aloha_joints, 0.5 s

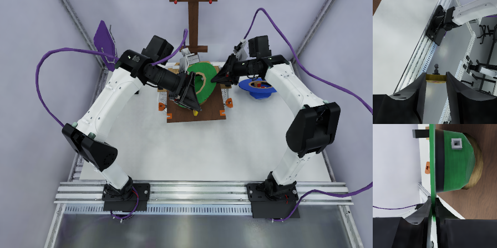R joints 12 104 94 -35 -45 42, 407 -74 246, 35 79 -50, 2 -54 -84, 4. L joints -32 99 111 -71 52 -9, 227 9 323, -13 -84 -53, -54 -39 75, 28. Camera -117 18 842, 47 4 -88, 0 -100 -4
[-0.556, 1.723, 1.937, -1.237, 0.904, -0.161, 0.32, 0.210, 1.814, 1.647, -0.607, -0.781, 0.727, 0.04]

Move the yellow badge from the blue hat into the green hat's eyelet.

[-0.608, 1.748, 2.064, -1.259, 0.551, -0.041, 0.00, 0.331, 1.657, 1.847, -1.006, -0.428, 0.553, 0.00]
